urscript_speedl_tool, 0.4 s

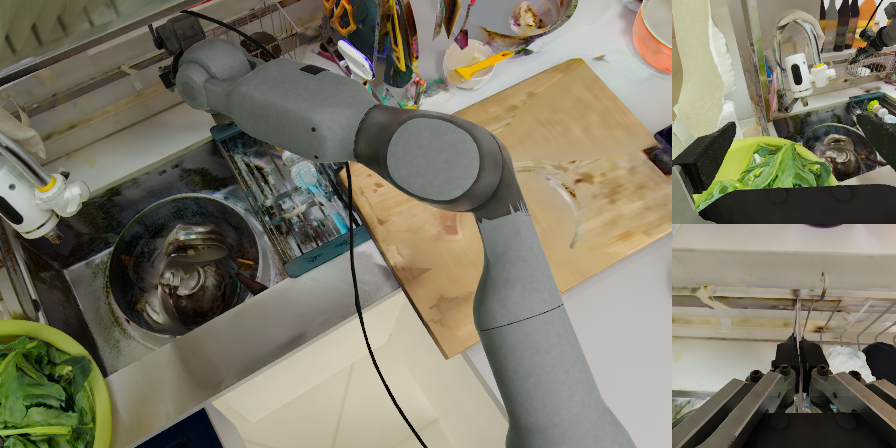R -277 801 674, -37 70 61, 85 -2 53, 5. L -427 652 64, -23 29 93, 97 -2 25, 100. Camera 971, 0 91 42, 100 0 0

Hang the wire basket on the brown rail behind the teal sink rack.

speedl(in_tool([-0.014, -0.007, 0.003, 0.01, -0.03, -0.01]), a=5) # right
rq_move(255) # right
speedl(in_tool([0.000, 0.000, 0.000, 0.00, 0.00, 0.00]), a=5) # left
rq_move(0) # left
